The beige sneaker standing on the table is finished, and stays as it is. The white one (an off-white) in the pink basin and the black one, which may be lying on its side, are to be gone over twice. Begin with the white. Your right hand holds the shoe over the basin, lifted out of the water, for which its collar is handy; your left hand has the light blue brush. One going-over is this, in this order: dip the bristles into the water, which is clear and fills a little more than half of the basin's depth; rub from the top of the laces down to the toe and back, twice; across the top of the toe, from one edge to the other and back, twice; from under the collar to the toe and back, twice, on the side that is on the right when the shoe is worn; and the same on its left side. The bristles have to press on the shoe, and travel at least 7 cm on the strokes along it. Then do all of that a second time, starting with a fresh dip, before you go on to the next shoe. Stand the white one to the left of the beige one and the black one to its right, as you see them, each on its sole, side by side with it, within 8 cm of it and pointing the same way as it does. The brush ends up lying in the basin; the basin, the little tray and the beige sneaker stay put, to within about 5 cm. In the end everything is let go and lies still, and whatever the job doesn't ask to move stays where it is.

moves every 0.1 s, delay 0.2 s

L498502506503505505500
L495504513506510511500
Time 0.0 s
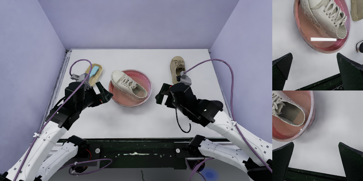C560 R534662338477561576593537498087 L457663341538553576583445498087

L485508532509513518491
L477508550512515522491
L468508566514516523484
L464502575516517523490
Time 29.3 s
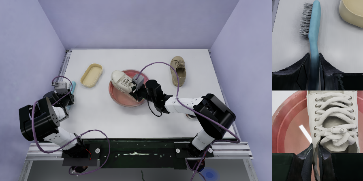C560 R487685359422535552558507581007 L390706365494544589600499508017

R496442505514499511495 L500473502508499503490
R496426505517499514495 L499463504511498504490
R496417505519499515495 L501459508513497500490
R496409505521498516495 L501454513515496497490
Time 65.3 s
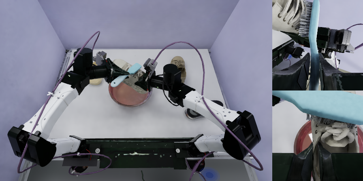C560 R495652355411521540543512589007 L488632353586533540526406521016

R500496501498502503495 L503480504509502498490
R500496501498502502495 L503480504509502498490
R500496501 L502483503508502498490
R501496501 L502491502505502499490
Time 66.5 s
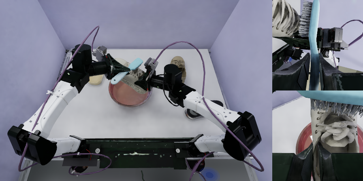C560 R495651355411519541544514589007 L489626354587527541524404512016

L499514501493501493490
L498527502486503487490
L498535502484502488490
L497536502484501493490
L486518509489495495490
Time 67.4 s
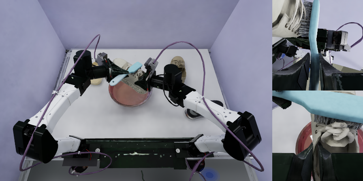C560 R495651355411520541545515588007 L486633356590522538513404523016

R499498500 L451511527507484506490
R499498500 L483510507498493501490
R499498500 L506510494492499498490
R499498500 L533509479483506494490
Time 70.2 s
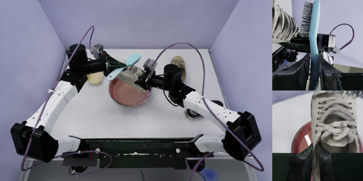C560 R495650356411519541542502591007 L484623360589516543514401507016

R502502503510498495495 L480519526495491507490
R501502502506499497495 L487522513493494505490
R501502501503500498495 L490522508493495503490
R501502501 L491525507492495503490
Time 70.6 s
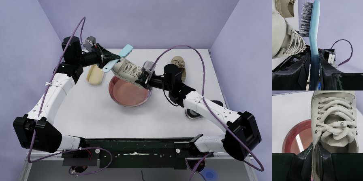C560 R496650357411519541539487591007 L477624371583520551520402505016

R501502501 L491529507491495502490
R499502497487503505495 L489529497492495502490
R497503492473505512495 L487529487492495502490
R495501488458508518495 L480530470494493502490
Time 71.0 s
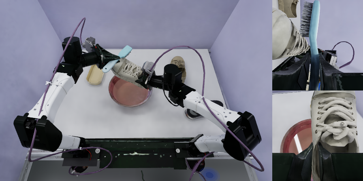C560 R496650357411519541538485591007 L476626371583522552521403508016

R494500485449509522495 L474522456497491501490
R495499489458509518495 L473521458498491501490
R497499494469507514495 L476520470498491501490
R501501501494503502495 L490520498495495501490
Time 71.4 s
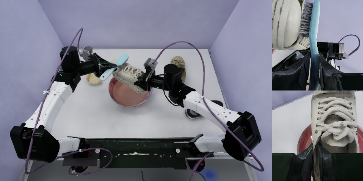C560 R494650354410519539542519589007 L471632362581524554521403512016

R504503507514499493495 L501524517491498502490
R506504513532496485495 L511518536491501502490
R508503516544494480495 L517505547494502502490
R504499512539493484495 L515497542497501502490
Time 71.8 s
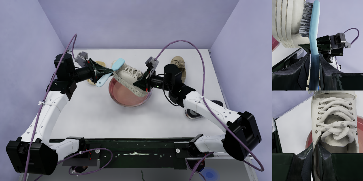C560 R494650354410520540544527586007 L469634359580524556521403513016

R503497509529494488495 L510494531500500501490
R500498502504499500495 L501499506
R497498495484503509495 L495503488499497501490
R494497489465506517495 L487510469499495501490
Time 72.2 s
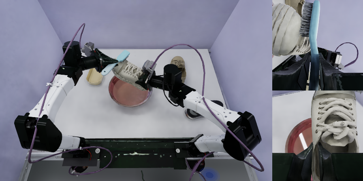C560 R496651357411520541540493591007 L473632372581525552521403514016

R492497485453508522495 L480516454499493501490
R494498487459507519495 L478520456498492501490
R495498490469505514495 L477519470498491501490
R499501498494500502495 L488520498495494501490
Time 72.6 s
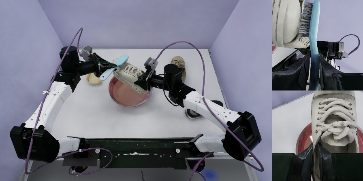C560 R495650355411519541544519588007 L472632362581524554521403512016

R502503504515497493495 L500524517491497502490
R505503510533494485495 L511518537490501502490
R506503514544492480495 L517506548493502502490
R504499511539492484495 L515495542498501502490
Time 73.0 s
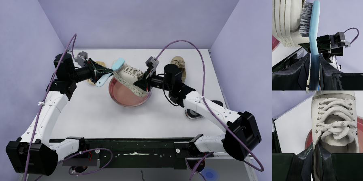C560 R495650354411520541545527585007 L469633359579524556521403513016

R502498508529494488495 L511493530500500501490
R501498504517496494495 L505491513501499501490
R500499502510497497495 L503488505503498501490
R500500502505499498495 L501489502502498501490
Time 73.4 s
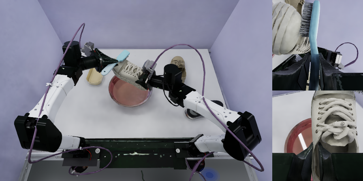C560 R496651357411520542541491591007 L474631372581525552521403513016

R500502501 L499491501502497501490
R503506506505505495495 L500488503500496500490
R506508512509510492495 L503484505499495499490
R506515512515516484495 L516486505492495498490
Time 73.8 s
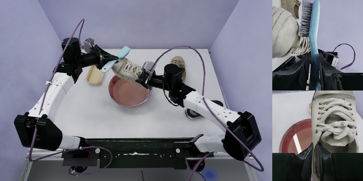C560 R496650358411519542539484591007 L474627373582523553521403509016

R506521511521520478495 L528491505486495498490
R505525505524520471495 L541508501478496499490
R508530501525520466495 L547523497473496502490
R510534501522518465495 L544533489472497505490
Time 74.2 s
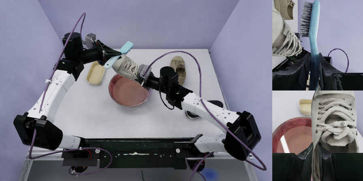C560 R494650359417520552544465583007 L480620373582522553520402509016

R513538504518517464495 L540534483475497507490
R514540508511514470495 L527528483481497506490
R513543510505512475495 L517522485486496505490
R512538509500510481495 L505515494490496504490
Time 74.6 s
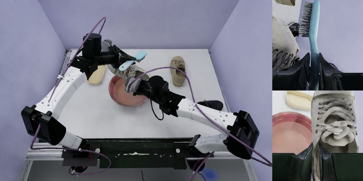C560 R490650356427523565539436566007 L496626368583535544524407528016

R511530507499508487495 L499512499493495503490
R510523504498506490495 L496509502494495502490
R508519504498505493495 L496508503495495502490
R508519503498505493495 L497507502496496502490
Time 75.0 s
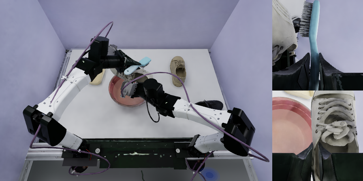C560 R492656358434529569533428562007 L500629364582540541527410534016

R507520503497505494495 L497507502496496501490
R507519503497505494495 L497505502496497501490
R505517501497504495495 L498504501497498501490
R504512500498502497495 L499504500
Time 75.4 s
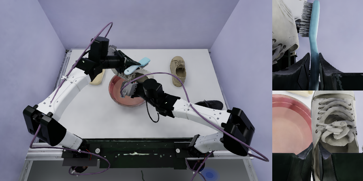C560 R492657358436530571532427561007 L500630365581541542527411536016

R502506499 L499502500
R501501499
hold
hold
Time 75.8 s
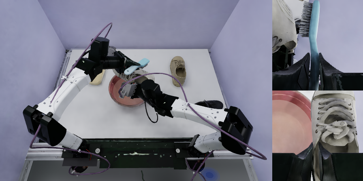C560 R493660359439534572531427561007 L500631365580543542527412539016

hold
hold
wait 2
R500497500
R499496500
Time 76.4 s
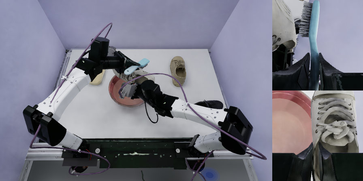C560 R494661358439535571530427562007 L500631364580543542527412539016

R499496500
R499496500 L500510498498502501490
R499496500 L500521497494504502490
R500497500501499499495 L497526494497505504490
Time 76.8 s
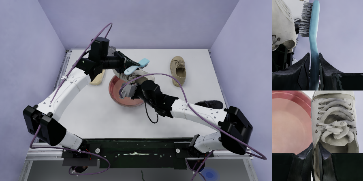C560 R494661358439535571531427561007 L500631364580543542527412539016

R501497501503498497495 L494531492499507506490
R501497501503498496495 L480526500501502506490
R500497500503498496495 L468519510502497505490
R500498499501499499495 L447511529498486501490
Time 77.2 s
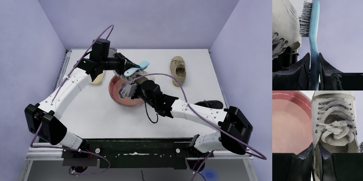C560 R494661358439534572531427561007 L499635364580546539531413539016

R500499499498500501495 L432506543493477497490
R499500498493503508495 L438506543481472490490
R499502497489506513495 L448510541470468483490
R500500498493505509495 L486509516480484489490
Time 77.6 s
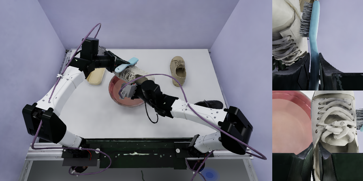C560 R493661358439534571530427561007 L483637374574546549525414545016

R501498500498502502495 L517507495493501498490
R502497502502500498495 L549505467502516503490
R502496502503499496495 L570504448505525504490
R502494503507498494495 L568504442510529506490
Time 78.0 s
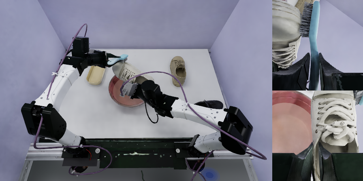C560 R493662358438535571537434565007 L476638381569548555508420560016

R502492504510496491495 L554505445515529509490
R502492504510496491495 L511503473516516508490
R502493504509497492495 L479500498515504507490
R502495502504499496495 L449497524506488502490
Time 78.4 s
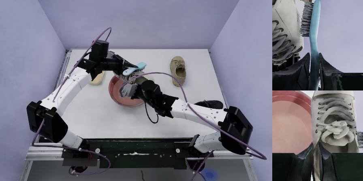C560 R493662358438535571533430563007 L498639366579548538528416547016

R501497501500501500495 L430497541497477498490
R500499499494504507495 L435503544482471490490
R499501498489507513495 L448509541470468483490
R500499499493505509495 L489507514480486488490
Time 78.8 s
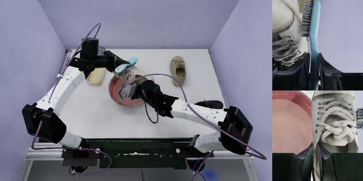C560 R493661358438535571530427562007 L483637375573547550524414545016

R501498500499502502495 L519506493493503497490
R502496501 L551502466501517502490
R502496502502500498495 L571500447503524502490
R501495502503500498495 L570502444502524502490
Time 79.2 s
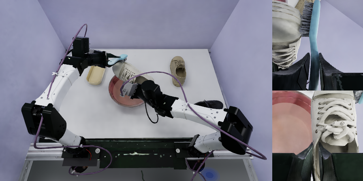C560 R493662358438535571537434565007 L476639381568548555508420560016

R501493503504500498495 L558503448501522502490
R501492503506499496495 L529496469508515503490
R501492504507498494495 L509488486514511503490
R501493503506498495495 L501484495514507502490
